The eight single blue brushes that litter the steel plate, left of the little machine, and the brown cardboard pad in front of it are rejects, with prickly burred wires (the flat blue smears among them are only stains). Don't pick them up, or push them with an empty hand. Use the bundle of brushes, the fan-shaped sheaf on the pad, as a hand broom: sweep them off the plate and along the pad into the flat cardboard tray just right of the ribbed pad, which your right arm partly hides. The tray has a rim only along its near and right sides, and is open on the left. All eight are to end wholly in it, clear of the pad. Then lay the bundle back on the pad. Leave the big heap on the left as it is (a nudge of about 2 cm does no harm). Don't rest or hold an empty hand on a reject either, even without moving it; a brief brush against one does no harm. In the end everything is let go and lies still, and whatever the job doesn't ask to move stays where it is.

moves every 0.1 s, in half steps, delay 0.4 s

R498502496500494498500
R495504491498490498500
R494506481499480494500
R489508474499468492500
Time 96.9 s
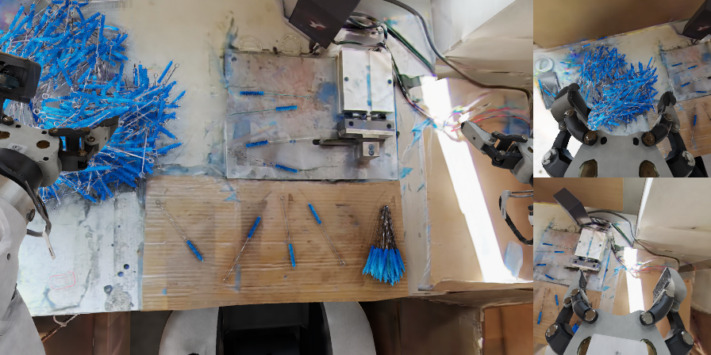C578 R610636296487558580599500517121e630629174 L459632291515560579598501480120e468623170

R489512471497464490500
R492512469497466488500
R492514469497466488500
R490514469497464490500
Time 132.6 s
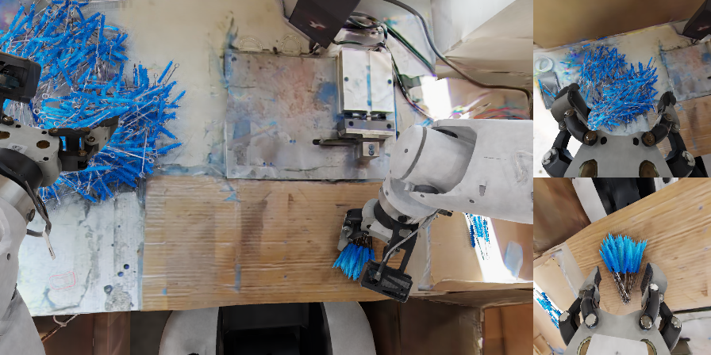C578 R572678243494587452407513535074e613556252 L459632291515560579598501480120e468623170

R504406533
R506398565e494420485
R510406582e482432486
R511450562
R505486527
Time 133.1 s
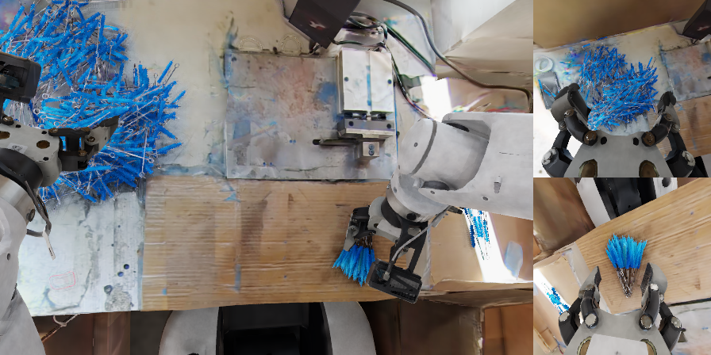C578 R572673244494587451407514535074e614552251 L459632291515560579598501480120e468623170

hold
hold
hold
hold
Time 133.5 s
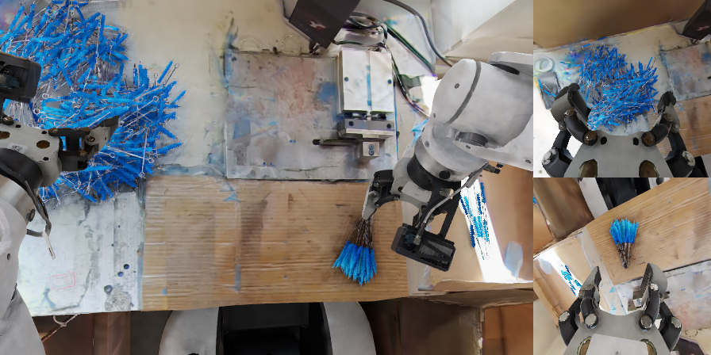C578 R574655256494587452407513535074e613539249 L459632291515560579598501480120e468623170

hold
hold
hold
hold
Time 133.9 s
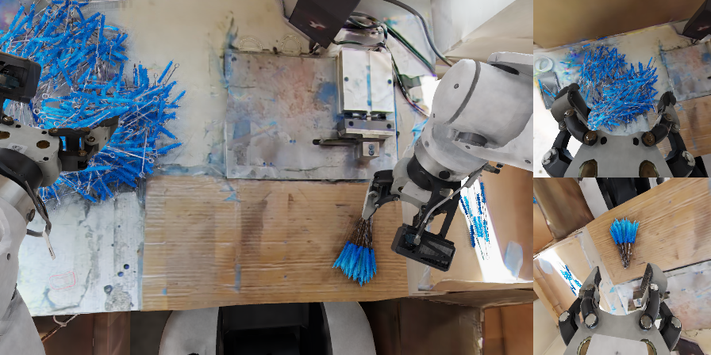C578 R574655256494587452407513535074e613539249 L459632291515560579598501480120e468623170

hold
hold
hold
hold
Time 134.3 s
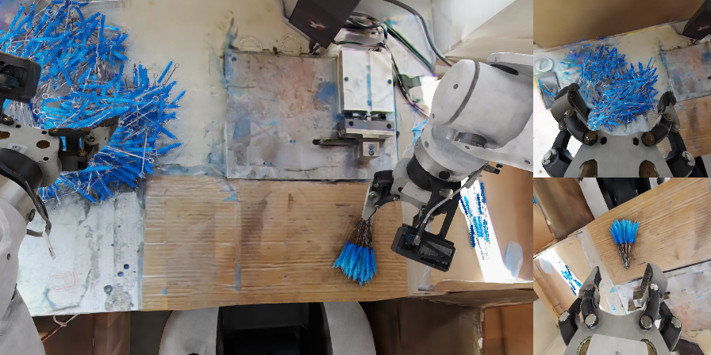C578 R574655256494587452407513535074e613539249 L459632291515560579598501480120e468623170

hold
hold
hold
hold
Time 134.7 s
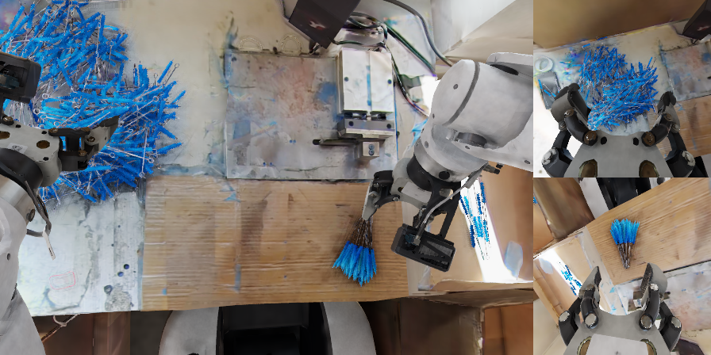C578 R574655256494587452407513535074e613539249 L459632291515560579598501480120e468623170

done
